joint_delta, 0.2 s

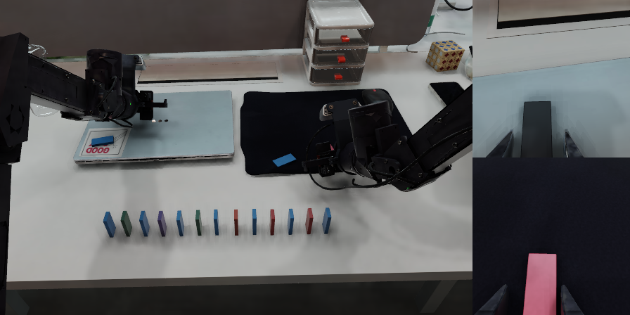R joints 17 110 46 29 6 4, 450 -171 13, 80 15 -59, 19 -98 0, 36. L joints -6 133 92 7 3 1, 623 230 35, 80 -13 -59, -15 -99 1, 36. Camera -100 35 520, 74 -2 -68, -5 -100 -3

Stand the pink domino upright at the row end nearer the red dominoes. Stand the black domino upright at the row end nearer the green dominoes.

R502509505502507501464 L500506505501495498464
